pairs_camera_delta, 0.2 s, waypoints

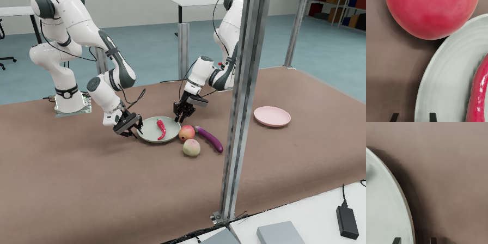R -223 61 1267, 40 62 68, -79 61 -9, 30. L -22 -10 1356, -39 87 30, -78 -14 -61, 31. Camera 775, 0 -84 -55

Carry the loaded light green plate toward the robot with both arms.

R: position x=+3 y=-1 z=+2 rotation rx=-0.4 ry=+0.2 rz=-1.4 grip=-1 | L: position x=-7 y=+12 z=+2 rotation rx=+0.4 ry=+0.8 rz=+0.3 grip=-1
